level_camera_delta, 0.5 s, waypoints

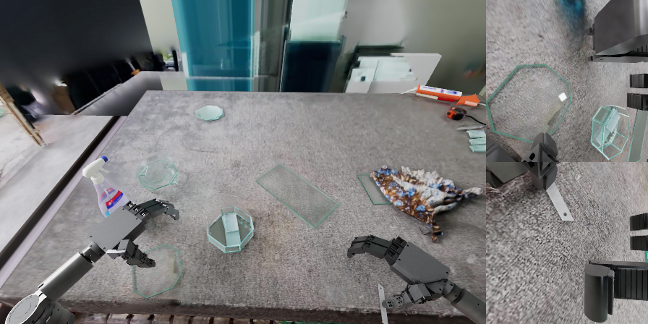R 380 704 255, -38 93 -3, 19 5 -98, 121, tips -60 -29 152, -101 -167 146, -77 -188 143, -6 -90 64. L -261 628 334, 35 94 -6, 15 1 99, 123, tips -62 50 146, -92 187 127, -70 213 122, -11 105 32. Base. Camera 730, -1 69 73, 100 1 0

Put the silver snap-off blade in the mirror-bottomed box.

R499500497500500500502t501499500i500500500m500500500r500500499 L500500500500500500501t500500500i500500500m500500500r500500500 B500500500
